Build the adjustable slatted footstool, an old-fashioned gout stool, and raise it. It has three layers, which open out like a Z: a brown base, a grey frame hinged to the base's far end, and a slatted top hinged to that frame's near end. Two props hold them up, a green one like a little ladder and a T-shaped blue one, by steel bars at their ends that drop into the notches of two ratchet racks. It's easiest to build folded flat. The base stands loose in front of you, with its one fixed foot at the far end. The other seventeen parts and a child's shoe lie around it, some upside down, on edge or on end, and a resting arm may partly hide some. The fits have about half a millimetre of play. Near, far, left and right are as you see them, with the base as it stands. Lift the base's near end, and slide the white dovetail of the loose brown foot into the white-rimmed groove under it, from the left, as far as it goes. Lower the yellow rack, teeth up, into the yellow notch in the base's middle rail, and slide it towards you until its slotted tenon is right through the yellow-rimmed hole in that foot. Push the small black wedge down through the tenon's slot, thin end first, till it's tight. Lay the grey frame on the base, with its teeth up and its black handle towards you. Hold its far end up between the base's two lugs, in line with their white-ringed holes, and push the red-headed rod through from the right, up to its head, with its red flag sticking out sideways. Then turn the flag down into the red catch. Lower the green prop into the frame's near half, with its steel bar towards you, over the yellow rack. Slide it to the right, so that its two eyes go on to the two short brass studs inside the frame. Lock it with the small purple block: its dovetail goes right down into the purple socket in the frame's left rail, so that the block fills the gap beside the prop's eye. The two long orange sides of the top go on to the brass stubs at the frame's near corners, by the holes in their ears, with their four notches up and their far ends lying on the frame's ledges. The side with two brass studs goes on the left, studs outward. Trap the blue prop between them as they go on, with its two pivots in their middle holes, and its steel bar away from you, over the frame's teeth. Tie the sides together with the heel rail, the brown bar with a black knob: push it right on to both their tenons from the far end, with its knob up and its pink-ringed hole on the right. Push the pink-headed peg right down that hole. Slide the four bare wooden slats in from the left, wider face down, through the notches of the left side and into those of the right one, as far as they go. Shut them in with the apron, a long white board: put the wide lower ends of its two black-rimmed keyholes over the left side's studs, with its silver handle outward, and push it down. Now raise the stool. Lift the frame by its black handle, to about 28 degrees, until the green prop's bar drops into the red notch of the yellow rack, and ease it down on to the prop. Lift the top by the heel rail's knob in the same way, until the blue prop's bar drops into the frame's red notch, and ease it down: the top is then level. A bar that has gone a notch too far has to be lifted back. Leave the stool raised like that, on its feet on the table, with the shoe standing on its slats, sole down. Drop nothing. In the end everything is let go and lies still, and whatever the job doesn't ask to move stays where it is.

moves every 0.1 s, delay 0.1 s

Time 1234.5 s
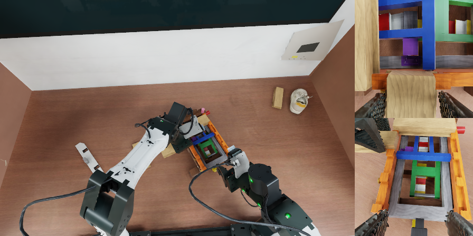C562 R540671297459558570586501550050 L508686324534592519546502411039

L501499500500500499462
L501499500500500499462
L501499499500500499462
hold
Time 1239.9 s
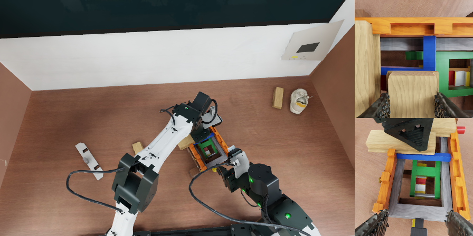C562 R540671297459558570586501550050 L525685332530594516546500411038

L514498506501499501490
L516498507
L516499507
L511500505500498502490
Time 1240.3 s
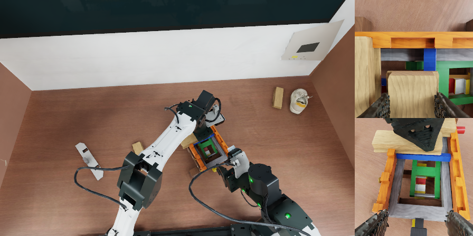C562 R540671297459558570586501550050 L529685334531594516545501411038

L509502505500498503490
L509501504500498502490
L507500503
L503501501
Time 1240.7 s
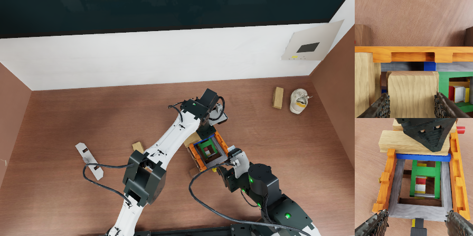C562 R540671297459558570586501550050 L531685335530594516546500411038

L502501501
L502501501
hold
hold
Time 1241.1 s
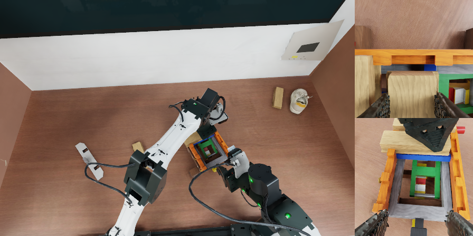C562 R540671297459558570586501550050 L531685335529594516546500411038

hold
hold
hold
hold
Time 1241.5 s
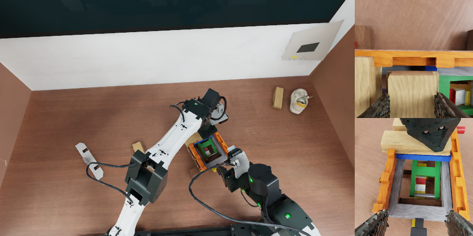C562 R540671297459558570586501550050 L531686336528595516547501412038

hold
L502501499
L504502499
L504502499
L503502498
L503501498
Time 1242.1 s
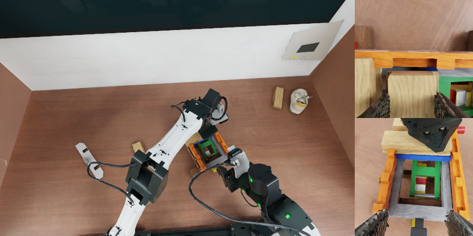C562 R540671297459558570586501550050 L532686336528595517547502412038

L503501498
L503501498
L503501498
L503501498
L503501498
L503501498
L502501498
L502501499
L502501499
L502501499
L502501499
L502501499
L502501499
L502501499
L502501499
L502501499
L502501499
L502501499
L502501499
L501501499
L503500498499501500490
L504499498499503500490
L504499498
L503499498
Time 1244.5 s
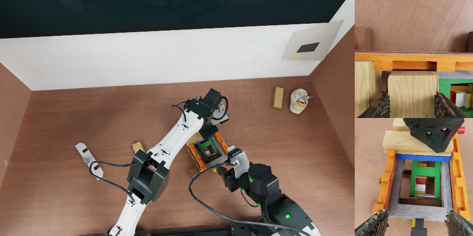C562 R540671297459558570586501550050 L533686336527595516547502412038

L501499497
L501499497
L501499497
L501499497
L501499497
L501499498
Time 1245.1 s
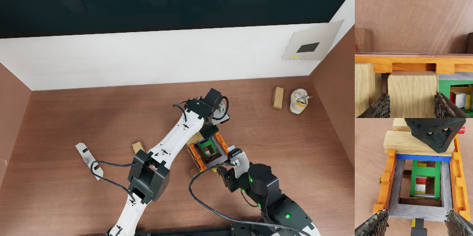C562 R540671297459558570586501550050 L533686336528595516547502412038

L500499498
hold
hold
hold
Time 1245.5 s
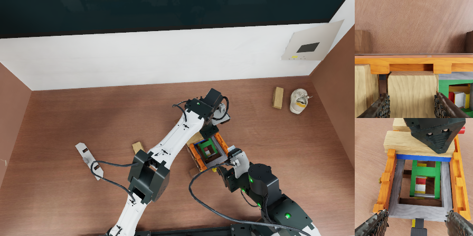C562 R540671297459558570586501550050 L533686336528595516545501411038

L502499501
L504499502
L506499504500499500490
L508499505
L508499505
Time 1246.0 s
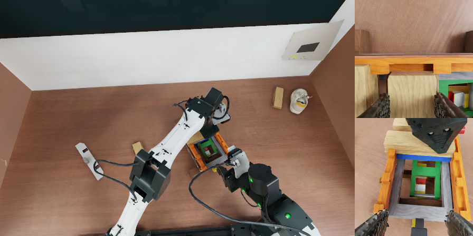C562 R540671297459558570586501550050 L534686336527595514545500411038

L506499504
L504499503
L504499503
L504500503
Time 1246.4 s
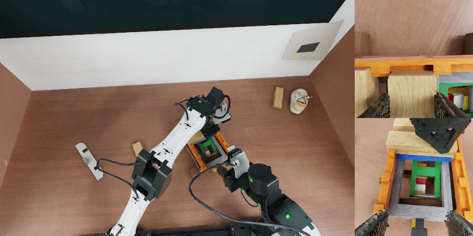C562 R540671297459558570586501550050 L534686336527595514545500411038

L504500503
L504500503
L504500503
L502500501
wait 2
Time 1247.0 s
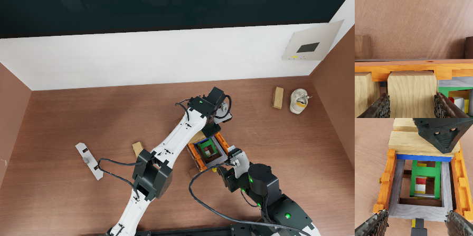C562 R540671297459558570586501550050 L535686337528595515546501411038

L500500500500500500514
L500500500500500501510
L500500500500500501508
L494500503
L494500502
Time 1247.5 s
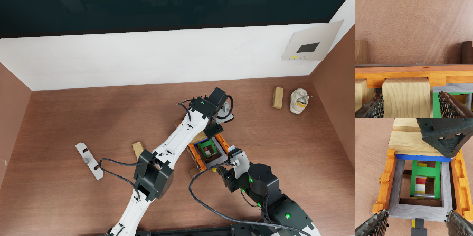C562 R540671297459558570586501550050 L537686337529595515546501411048

L494500502
L494500502
L494500502
L495500502
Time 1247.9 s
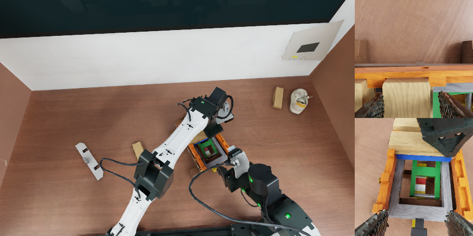C562 R540671297459558570586501550050 L537686337528595515546500411048

L495500502
L496500503
L496500503
L496500503
L496500503
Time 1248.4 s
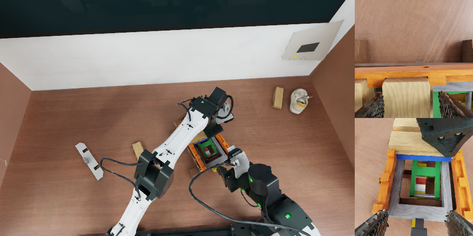C562 R540671297459558570586501550050 L537685336528595515545501411048

L497500502
L498500501
hold
hold
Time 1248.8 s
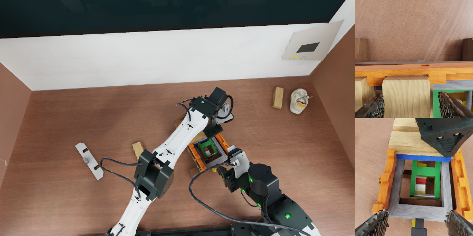C562 R540671297459558570586501550050 L536686336527595515545501411048

hold
L496487500502499499500
L493474499504499498500
L480466496504492497500
L466459494504485497500
L447462493504472496500
L435471494504462496500
L423485493501455497500
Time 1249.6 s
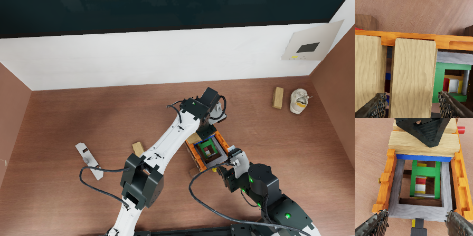C562 R540671297459558570586501550050 L523679332526595520561501420048

L420495493500452498500
L421502493500452498500
L422504492501452498500
L423506492502452498500
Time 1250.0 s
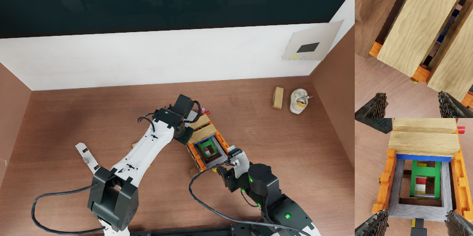C562 R540671297459558570586501550050 L498682329514595526589499455048

L423507492502452499500
L424511492502453499500
L425514492502453499500
L427519491502455499500
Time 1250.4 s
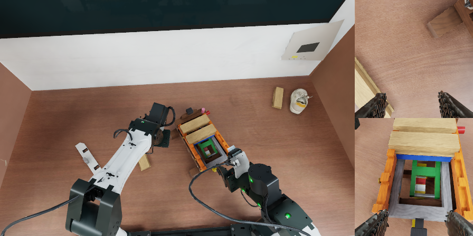C562 R540671297459558570586501550050 L474689325501596527600499500048

L429522490503456500500
L448529495503468500500
L466535499503478501500
L483524500503488501500
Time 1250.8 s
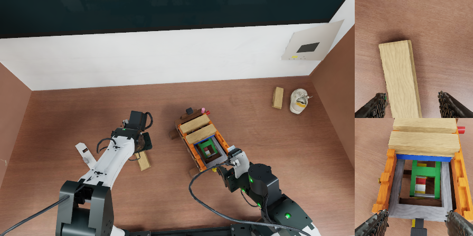C562 R540671297459558570586501550050 L457698325493595529594497534048

L490517495499493502500
L492507496500495502500
L492503499501495502500
L493503499501496502500
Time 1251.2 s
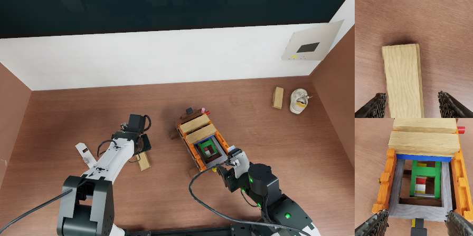C562 R540671297459558570586501550050 L457702324492596527593497536048

L493503498501496502500
L493502498500496502500
L495501498
L497500500
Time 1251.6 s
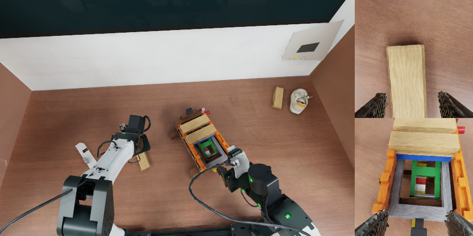C562 R540671297459558570586501550050 L455703324490596527592499540048

hold
hold
hold
hold
L500507501500500499517
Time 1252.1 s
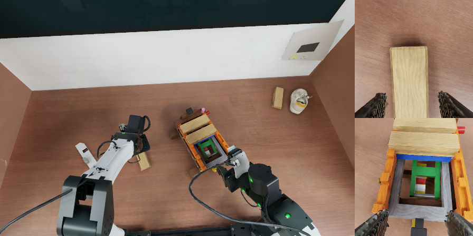C562 R540671297459558570586501550050 L455703324489596527591499540048

L499514502499500499517
L499514500498500499508
L500515499497500500500
L501514501
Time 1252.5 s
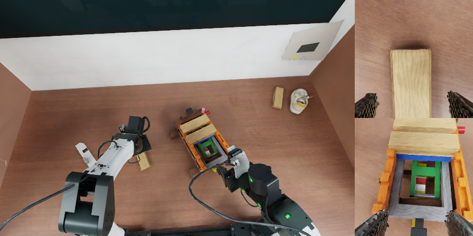C562 R540671297459558570586501550050 L454706324489596526591499541064

L500514502498500499500
L500510500
L500508500
L502507502
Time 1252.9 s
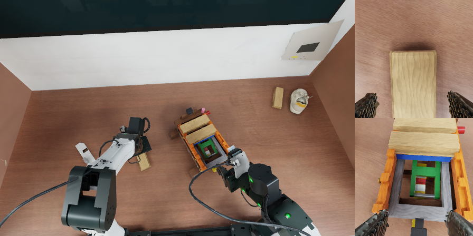C562 R540671297459558570586501550050 L453710324488596525591500542064

L501509502
L501511500498500499500
L501511500
L502508500
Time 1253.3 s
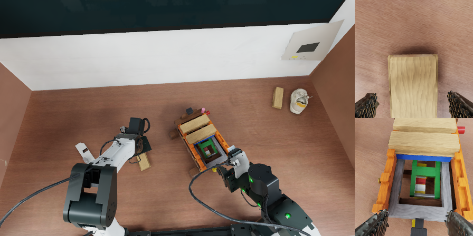C562 R540671297459558570586501550050 L453713325488596524591500542064

L502504501
L502502500
L502502500
L502502500
L502502500
L502501500
hold
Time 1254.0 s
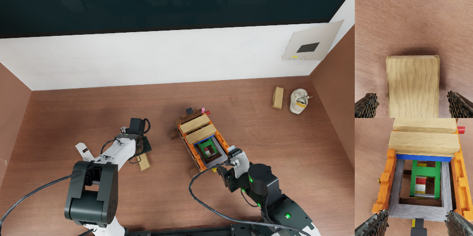C562 R540671297459558570586501550050 L453714325488596524591501542064

hold
hold
hold
hold
